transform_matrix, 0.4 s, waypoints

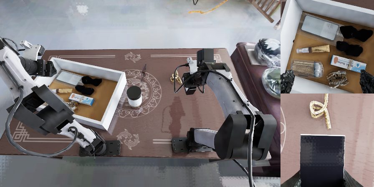R 289 -237 135, 43 4 -90, 9 -100 -1, 34. L 305 448 256, 48 1 -88, -6 -100 -5, 88. Camera -119 13 746, 50 1 -87, -4 -100 -3
right matrix: 0.898 0.086 0.431 0.289 0.074 -0.996 0.045 -0.237 0.434 -0.008 -0.901 0.135; gripper: 0.034
left matrix: 0.874 -0.055 0.483 0.305 -0.071 -0.997 0.015 0.448 0.481 -0.047 -0.876 0.256; gripper: 0.088

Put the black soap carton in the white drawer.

right matrix: 0.842 0.379 0.383 0.255 0.343 -0.925 0.161 -0.094 0.415 -0.005 -0.910 0.198; gripper: 0.029
left matrix: 0.712 -0.279 0.645 0.349 -0.335 -0.941 -0.037 0.587 0.617 -0.189 -0.764 0.199; gripper: 0.082
